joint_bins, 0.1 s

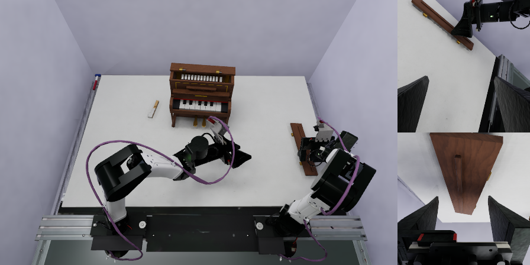R joints -39 93 41 -4 -30 -33, 305 -466 38, 70 6 -72, -7 100 2, 82. L joints -57 106 50 53 11 -34, 241 -151 172, 38 -92 -4, -76 -33 56, 81. Camera -159 19 971, 51 -1 -86, 1 -100 1

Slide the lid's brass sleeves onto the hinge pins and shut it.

128 130 128 130 128 128 228 128 128 128 128 128 128 223
